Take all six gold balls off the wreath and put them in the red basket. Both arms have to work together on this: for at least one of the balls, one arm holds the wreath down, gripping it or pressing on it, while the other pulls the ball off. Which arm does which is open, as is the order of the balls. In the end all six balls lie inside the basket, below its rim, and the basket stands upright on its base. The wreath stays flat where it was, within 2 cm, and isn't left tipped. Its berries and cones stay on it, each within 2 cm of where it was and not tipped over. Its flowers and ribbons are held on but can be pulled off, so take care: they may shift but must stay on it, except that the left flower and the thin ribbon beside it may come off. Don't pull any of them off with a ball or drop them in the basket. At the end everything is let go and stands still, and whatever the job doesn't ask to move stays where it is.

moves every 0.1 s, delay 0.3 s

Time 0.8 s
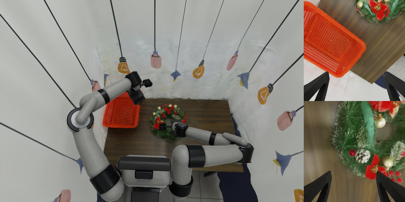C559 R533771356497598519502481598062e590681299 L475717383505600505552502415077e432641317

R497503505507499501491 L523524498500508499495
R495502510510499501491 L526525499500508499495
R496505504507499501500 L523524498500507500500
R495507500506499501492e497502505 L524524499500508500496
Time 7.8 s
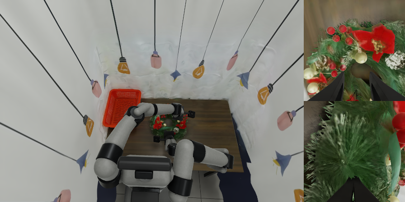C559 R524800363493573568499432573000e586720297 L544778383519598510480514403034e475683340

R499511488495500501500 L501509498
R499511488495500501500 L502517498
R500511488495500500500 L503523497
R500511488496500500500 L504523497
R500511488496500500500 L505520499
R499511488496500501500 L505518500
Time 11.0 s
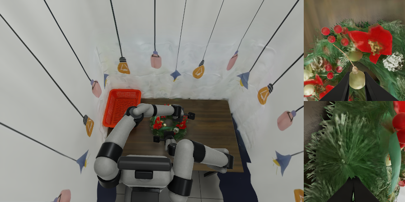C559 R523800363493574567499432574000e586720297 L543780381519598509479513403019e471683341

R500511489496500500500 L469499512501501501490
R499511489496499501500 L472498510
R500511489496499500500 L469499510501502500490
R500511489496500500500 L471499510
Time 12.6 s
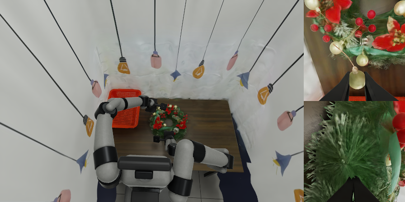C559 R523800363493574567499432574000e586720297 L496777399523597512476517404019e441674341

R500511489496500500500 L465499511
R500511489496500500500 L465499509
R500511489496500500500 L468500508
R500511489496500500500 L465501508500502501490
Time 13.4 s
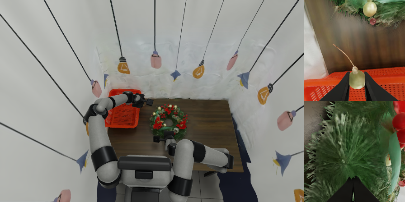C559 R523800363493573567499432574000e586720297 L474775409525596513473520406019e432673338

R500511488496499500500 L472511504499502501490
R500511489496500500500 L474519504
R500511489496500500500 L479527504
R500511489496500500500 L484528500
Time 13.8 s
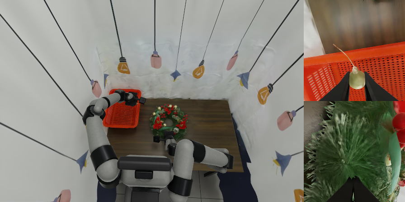C559 R523800363492573567499432574000e586720297 L462778412524596513473520406019e429677338

R500511489496500500500 L495530496498502500490
R500511489496500500500 L502528498499503500490
R499511489496500500500 L503527498
R499511489496500500500 L502522498
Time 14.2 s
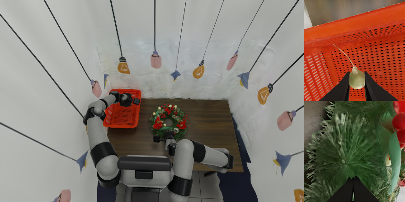C559 R523800363492573567499432574000e586720297 L454787414523596513474519405019e429684339

R500511488496500500500 L502517499
R500511488496500500500 L502514499
R500511489496500500500 L503512499
R500511489496500500500 L503511499
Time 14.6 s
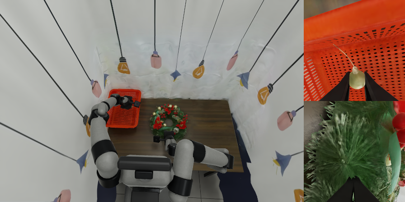C559 R523800363492573567499432574000e586720297 L454795414523597512473518406019e431690341

R500511488496500500500 L503509499
R500511488496500500500 L502510499
R499511489496499501500 L502510499
R499511489496499501500 L502508499
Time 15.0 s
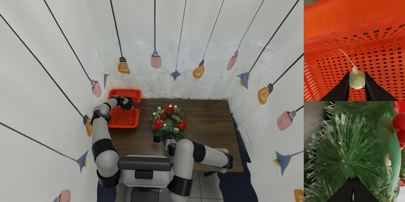C559 R523800363492573567499432574000e586720297 L454799414523597512473518406019e432693341

R500511489496500500500 L503505498499501500517
R500511489496500500500 L502502499500501500517
R500511489496500500500 L501502499500501500512
R500511489496500500500 L501502499
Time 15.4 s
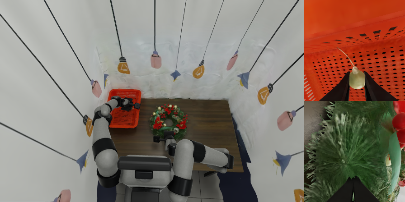C559 R523800363492573567499432574000e586720297 L454801414523597512473518406021e433695341

R500511489496500500500 L501502499
R500511489496500500500
R500511489496500500500
R500511489496500500500
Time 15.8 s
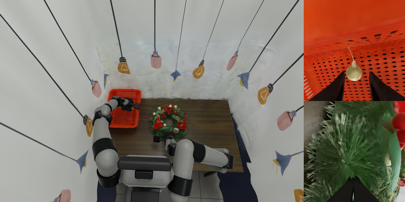C559 R523800363492573567499432574000e586720297 L454801414523597512473518406034e433696341

R499511489496500500500
R499511489496500500500
R500511488496500500500
R501511488496500500500 L500485500
R500511489496500500500 L500471500
R499511489496499501500 L502452501
R499511489496500501500 L499441501
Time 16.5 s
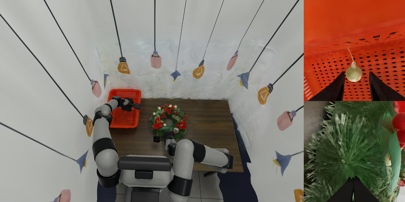C559 R523800363492573567499432574000e586720297 L455801413524596511471518406034e432693341

R500511489496500500500 L511450494498498503500
R500511489496500500500 L522461489497498504500
R500511489496500500500 L532479483495498505500
R500511489496500500500 L533492481494498505500
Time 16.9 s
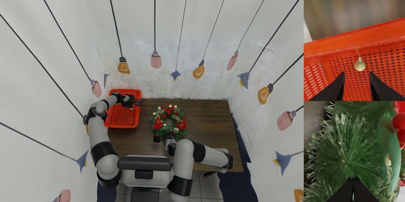C559 R523800363492573568499432574000e586720297 L458781413523597513472519406034e430681339

R500511489496500500500 L526498485495498504500
R500511489495500500500 L526501484495498504500
R500511489496500500500 L527500483495497506500
R499511489496500500500 L526500484495499504500
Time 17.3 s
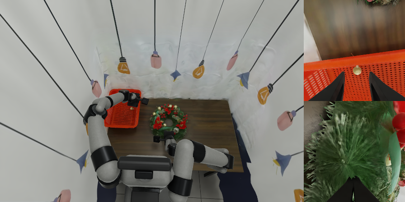C559 R523800363492573568499432574000e586720297 L471777407517598508473512404034e433673338

R499511489496500500500 L531500483494500503500
R500511489495499500500 L529501483494497505500
R500511488495500500500 L525500485495497505500
R500511489496500500500 L532499484495499503500
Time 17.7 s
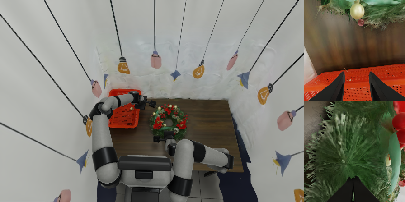C559 R523800363492573568499432574000e586720297 L480778401511599502475505403034e440672340

R499511489496499501500 L531500483495498504500
R499511489496500500500 L527500485495498504500
R500511489496500500500 L530500483495498504500
R500511489496500500500 L529501483494497505500
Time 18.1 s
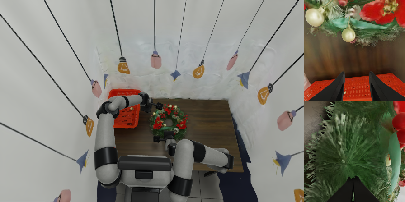C559 R523800363492573567499432574000e586720297 L491778395504600497479498402034e448673341

R500511489496500500500 L525501484495498504500
R500511489496500500500 L530502482494498503500
R500511489496500500500 L529503481494496505500
R499511489496500500500 L526502484495497504500
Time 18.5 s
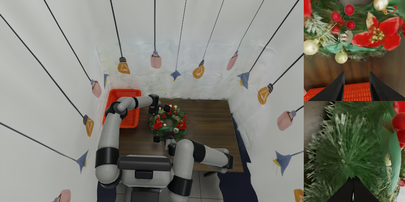C559 R523800363492573567499432574000e586720297 L503778390498600493480493402034e457675341

R499511489496499500500 L528504481494499503500
R500511488496500500500 L523506484494498504500
R501511488496500500500 L520506486495498504500
R500511488496500500500 L517505487496499503500
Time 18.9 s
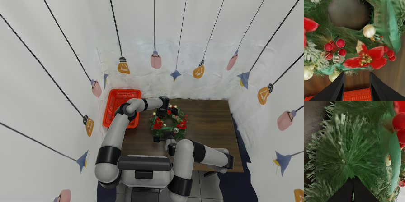C559 R523800363492573567499432574000e586720297 L513779384493599487484486402034e467678341

R499511489496499501500 L509508491
R499511489496499501500 L502510495
R500511489496500500500 L499510495
R500511489496500500500 L499508497
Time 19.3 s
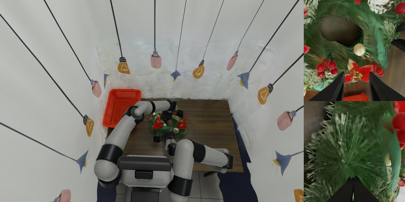C559 R523800363492573567499432574000e586720297 L520781380490598483486482403034e474681339

R500511489496500500500 L499508497
R500511489496500500500 L498508498
R500511489496500500500 L498508499
R500511489496500500500 L498506500
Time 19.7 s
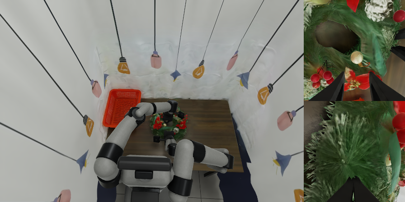C559 R523800363492573567499432574000e586720297 L521784378490598481487480403034e475684339

R500511489496500500500 L498503500
R500511489496500500500 L497501500
R499511489496500500500 L496501501
R499511489496500500500 L496501501
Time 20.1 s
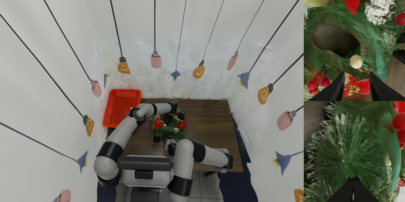C559 R523800363492573567499432574000e586720297 L522786377490598481487479403034e476686339

R500511488496500500500 L497501501
R500511488496500500500 L498500500
R500511489496500500500
R500511489496500500500
R500511489496500500500
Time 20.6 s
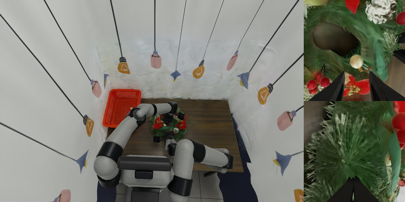C559 R523800363492573567499432574000e586720297 L521787378489598481487480403034e476686339

R500511488496500500500 L499508499
R500511488496500500500 L498517497501499500500
R500511489496500500500 L499521495
R499511489496500500500 L500519494
R499511488496500500500 L501515496
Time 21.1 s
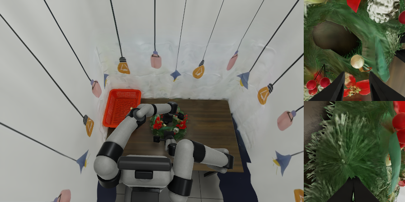C559 R523800363492573567499432574000e586720297 L520790378489598482488481403034e476687339

R500511488495500500500 L501514496
R501511488495500500500 L501508498500501499476
R500511488496500500500 L501504499500501499476
R499511489496499501500 L501501500500500500488
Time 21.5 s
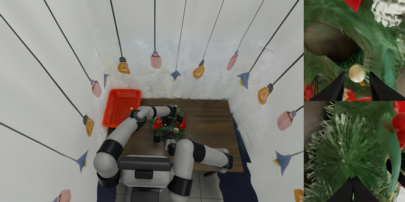C559 R523800363492573567499432574000e586720297 L519796376489598482489481402034e476692339

R499511489496499501500 L502501500500500500490
R500511489496500500500 L505501502500501499490
R500511489496500500500 L508501503500501499490
R500511489496500500500 L509498504
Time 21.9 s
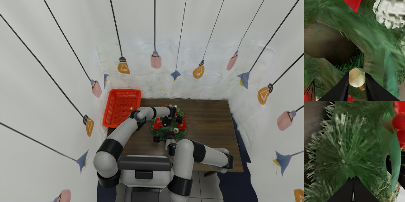C559 R523800363492573567499432574000e586720297 L519797376489598482489481402021e477693339

R500511489496500500500 L509496501
R500511489496500500500 L508481499
R500511489496500500500 L505467497
R500511489496500500500 L503455500
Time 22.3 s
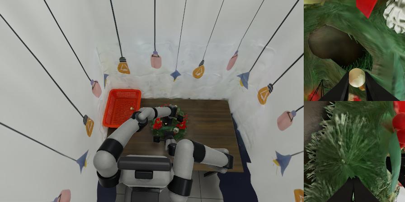C559 R523800363492573567499432574000e586720297 L521796378489598484488483402021e478692339

R500511489496500500500 L498454502
R499511489496500500500 L496472502
R499511489496500500500 L497489501
R500511489496500500500 L499499497
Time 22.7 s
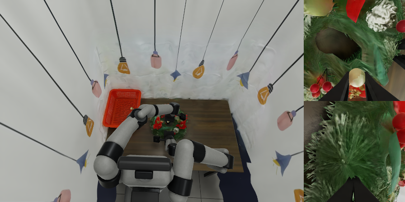C559 R523800363492573567499432574000e586720297 L523783378489598484486483402021e477685339

R501511488496500500500 L500499496
R500511488496500500500 L500499496
R499511489496500501500 L500499496
R499511489496499501500 L500500497
R499511489496500500500
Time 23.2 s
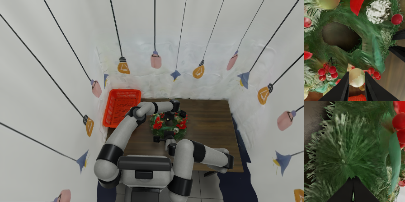C559 R523800363492573567499432574000e586720297 L523780379489598485487483402021e476681338

R500511489495500500500
R500511489495500500500
R500511489495500500500
R500511489496500500500
R499511489495500500500 L487499505501500499490
R499511489495500500500 L473498509502499498490
R500511489495499500500 L463497518504498497490
R500511488495500500500 L462496521505498497490
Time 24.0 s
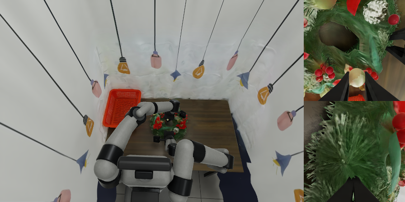C559 R523800363492573568499432573000e586720297 L522780377490598482487480403021e474680339

R500511489496500500500 L471497516504499497490
R499511489496499500500 L472498514504500497490
R499511489496500500500 L469498515504500497490
R500511489496500500500 L471497514504499497490
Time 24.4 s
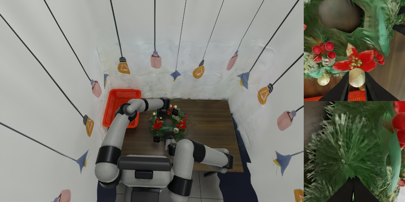C559 R523801363492573567499432574000e586720297 L508779382494599484490484402020e463677341

R500511488496500500500 L469497516504499497490
R500511488496500500500 L469497515504500497490
R500511489496500500500 L472498513504499498490
R500511489496500500500 L469497515505499498490
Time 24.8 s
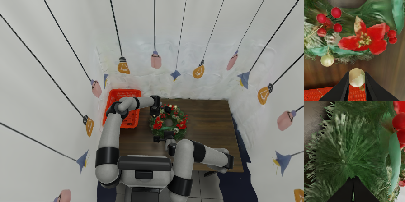C559 R523801363492573567499432574000e586720297 L498778387499599487489487401020e454674341

R500511488496500500500 L469497515505500497490
R500511489496500500500 L470497515504500498490
R500511489496500500500 L467497516504500498490
R500511488496500500500 L467497516504500497490
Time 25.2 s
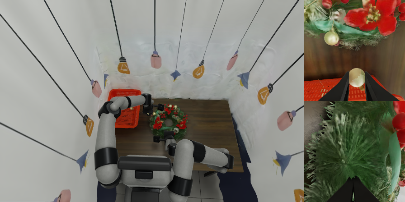C559 R523801363492573567499432574000e586720297 L486778391504599489490489401020e446672340

R500511488496500500500 L470497514504500498490
R499511489496499500500 L467498514504499499490
R499511489496499501500 L467497515504500498490
R500511489496500500500 L470498514504500498490
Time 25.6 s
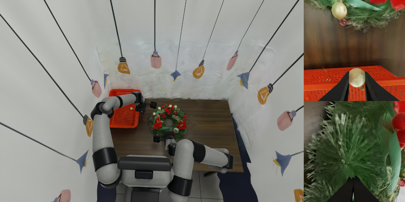C559 R523801363492573567499432574000e586720297 L475777395508599492491493401020e438671339

R500511489496500500500 L465502514504499499490
R500511489496500500500 L466507513503500498490
R500511489496500500500 L470508510502499498490
R500511489496500500500 L473517508
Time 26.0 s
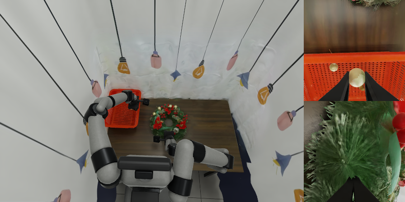C559 R523801363492573567499432574000e586720297 L464776401511599496491497400020e432671337

R500511489496500500500 L478526508502501499490
R500511489496500500500 L484526504
R499511489496500500500 L494527502
R499511489496500500500 L499525505
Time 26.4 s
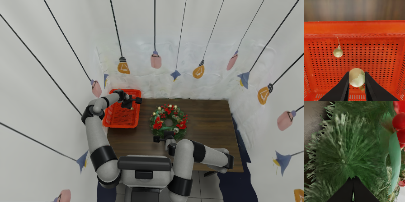C559 R523801363492573567499432574000e586720297 L452782405513599498493499400020e429676337

R500511488496500500500 L501524505
R500511488496500500500 L503521502
R500511488496500500500 L503516503
R500511489496500500500 L503512504
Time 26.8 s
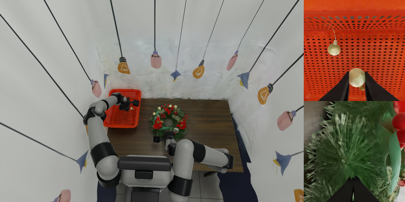C559 R523801363492573567499432574000e586720297 L449792405513599497493498400020e429683339

R500511489496500500500 L503511504
R500511488496500500500 L503510504
R500511488496500500500 L503508504
R500511489496500500500 L503508504
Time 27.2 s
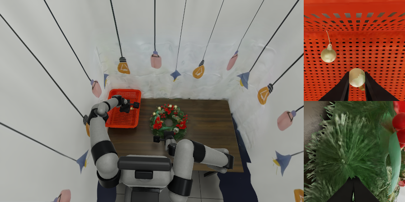C559 R523801363492573567499432574000e586720297 L449797405513599497493498400020e430688340

R500511489496500500500 L503508504
R500511488496500500500 L503506503
R500511488496500500500 L503504503502501500515
R499511489496500500500 L503501504502501500515
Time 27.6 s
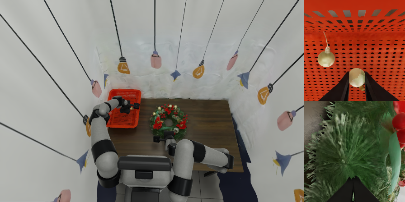C559 R523801363492573567499432574000e586720297 L449801405513599497493498400020e431690341

R499511489496500501500 L502500505502501500512
R500511488496500500500 L501500504
R500511489496500500500 L502501504
R499511489495499501500 L502501502
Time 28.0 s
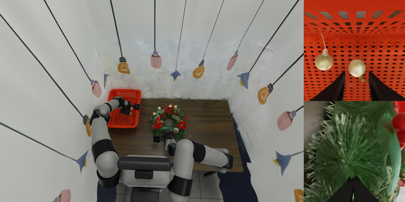C559 R523800363492573568499432574000e586720297 L449801405514599497493498400033e431691341

R500511488495499500500 L502500501
R500511489496500500500
R500511489496500500500
R500511489496500500500
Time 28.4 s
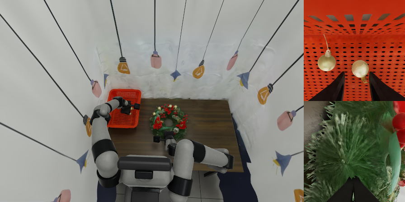C559 R523800363492573568499432573000e586720297 L449802405513599499493500400033e431691341

R500511489495500500500 L500485501
R500511489496500500500 L500471501
R500511489496500500500 L502452502
R499511489496500500500 L500443502
R499511489495500500500 L513451499499499501500
R500511489495500500500 L526462497499501501500
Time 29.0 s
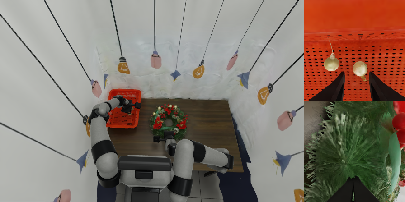C559 R523800363492573568499432573000e586720297 L452792406515599500491501400033e430684340

R500511488495500500500 L535480493498503501500
R500511488495500500500 L539492492498504501500
R500511488496499500500 L530498492498502500500
R499511488496499500500 L531499493498502500500
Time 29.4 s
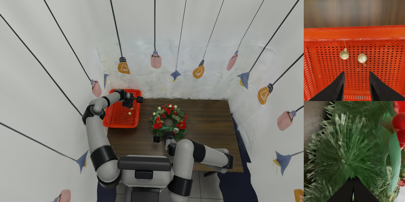C559 R523800363492573568499432573000e586720297 L460776406513599501489503401033e431673338

R499511489496500500500 L532499495499502501500
R500511489495500500500 L530498496
R500511489495500500500 L535498495499503500500
R500511488495500500500 L534499496499503501500
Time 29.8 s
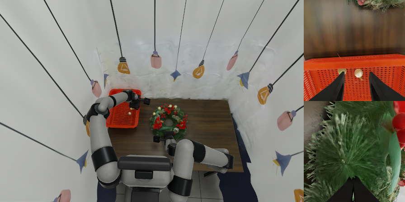C559 R523800363492573568499432573000e586720297 L471777403511599499486500401033e436673339

R499511489495500501500 L531499497
R499511489495500501500 L529500496499502500500
R499511489496500500500 L523501496
R500511489496500500500 L521502497499501501500
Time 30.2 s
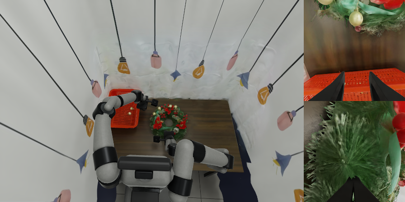C559 R523800363492573568499432573000e586720297 L486777401511599498480500402033e442673341

R500511489496499500500 L521503495
R500511489496500500500 L512502496
R500511489496500500500 L505505497
R500511489496500500500 L503507499
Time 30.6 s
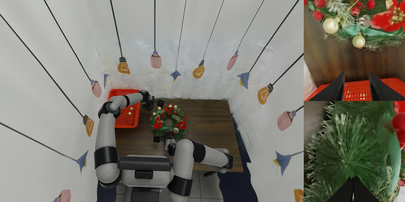C559 R523800363492573568499432574000e586720297 L494777400511599498478501403033e447674341

R500511489496500500500 L503509498
R499511489496500500500 L506508496
R499511489496499500500 L506507497
R500511489496499500500 L504506499
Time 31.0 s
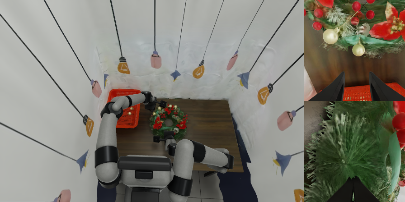C559 R523800363492573568499432574000e586720297 L496779399511599497478500402033e450676342

R501511489496500500500 L504506500
R500511489496500500500 L502504500
R500511489496500500500 L501502500
R500511489496500500500
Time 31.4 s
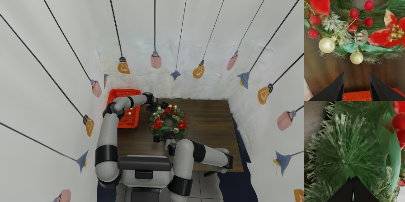C559 R523800363492573568499432574000e586720297 L499781398511599497478499402033e451678343

R500511489496500500500
R500511489496500500500
R499511489496500500500
R499511489496500500500
R500511488495499500500
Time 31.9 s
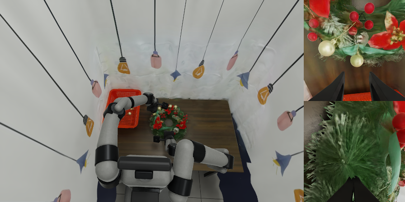C559 R523800363492573568499432574000e586720297 L499781398511599497478499402033e452678343

R501511488495499500500
R500511489496500500500
R500511489496500500500 L501509499500501500500
R500511489496500500500 L503518499
R500511489496500500500 L504523497
R499511489496500500500 L504522496
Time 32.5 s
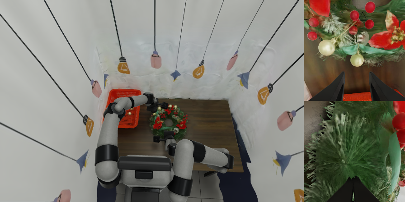C559 R523800363492573567499432574000e586720297 L499782399510599497478500402033e452680343

R499511489496500500500 L504518497
R500511489496499500500 L503516497
R500511488496500500500 L502509498500502500476
R500511489496500500500 L501504498499502500476
